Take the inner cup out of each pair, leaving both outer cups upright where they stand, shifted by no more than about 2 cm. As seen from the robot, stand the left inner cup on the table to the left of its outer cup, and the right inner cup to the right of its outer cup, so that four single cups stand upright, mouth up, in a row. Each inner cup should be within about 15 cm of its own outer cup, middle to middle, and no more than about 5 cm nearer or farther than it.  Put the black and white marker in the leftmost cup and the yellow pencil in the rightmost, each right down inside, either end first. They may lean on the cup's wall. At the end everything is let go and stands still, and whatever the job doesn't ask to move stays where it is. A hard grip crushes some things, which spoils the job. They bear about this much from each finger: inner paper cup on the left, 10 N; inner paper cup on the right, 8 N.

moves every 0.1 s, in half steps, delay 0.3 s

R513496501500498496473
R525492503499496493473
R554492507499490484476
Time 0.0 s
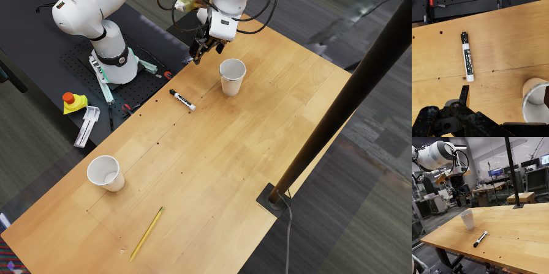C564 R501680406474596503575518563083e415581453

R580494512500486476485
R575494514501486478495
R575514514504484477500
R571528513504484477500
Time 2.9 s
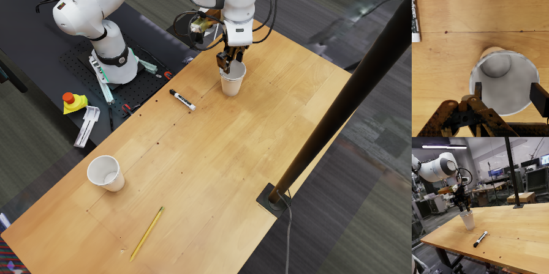C564 R523693409500600500567500575057e420581449

R503508499
R503514499
R503514499
R501518498
R502520496
R502518496
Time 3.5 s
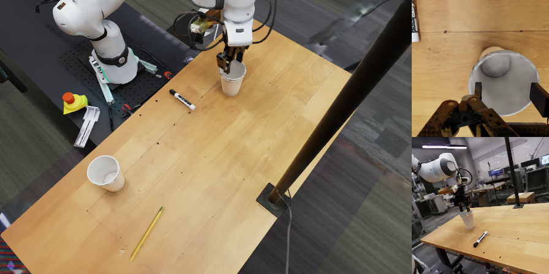C564 R523694409500600500566500575057e420581449

R503520497
R503520497
R502518496
R502520496
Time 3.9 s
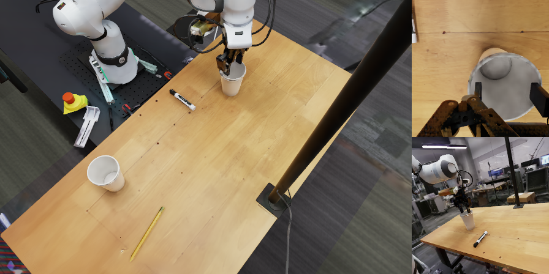C564 R523696409500600500566500575057e421581449

R502520496
R502518496
R502520495
R501520494
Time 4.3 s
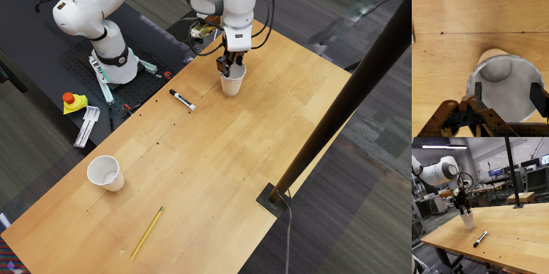C564 R523698409500600500566500575057e422581448

R501518494
R501520494
R501522494
R499522493
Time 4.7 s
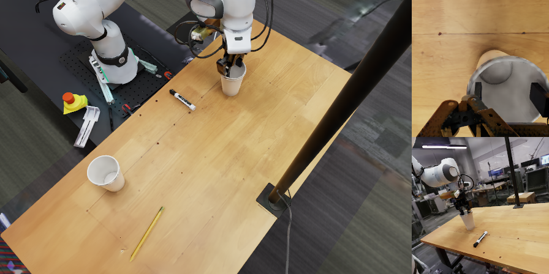C564 R523701409501600501566499575057e423581447

R498528495
R498532495
R496534494
R500500500500500500500
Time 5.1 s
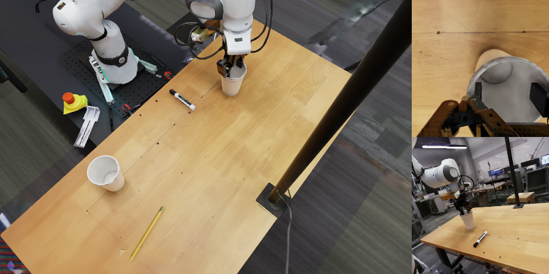C564 R524701409501600500566499575057e423581447

R500500500
hold
hold
R500492500
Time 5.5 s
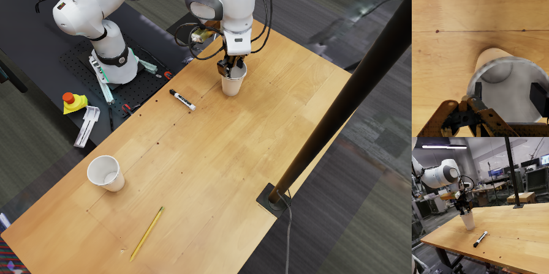C564 R524702409502600500566498575056e423581447

R500484500
R500460500
R500436500
R497404501
R496380500
R494364499
R493360497
R495380502
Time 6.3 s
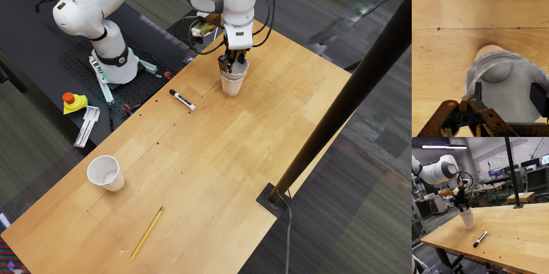C564 R525692410503600500566498575056e419581450

R499400506
R518438528
R535464549
R539484555
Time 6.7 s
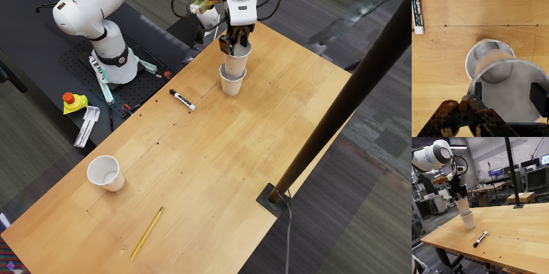C564 R525674411504600499566498575056e414581454

R547498565502504505500
R552506565502504505500
R550508558502506505500
R546520543502506505500
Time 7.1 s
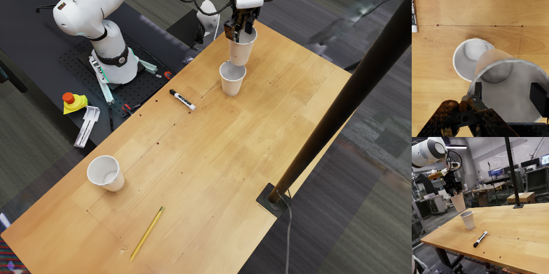C564 R529670417504600499565498576056e414581455

R539528526500506504500
R532532512498506504500
R528532506498506504500
R523526502497504503500
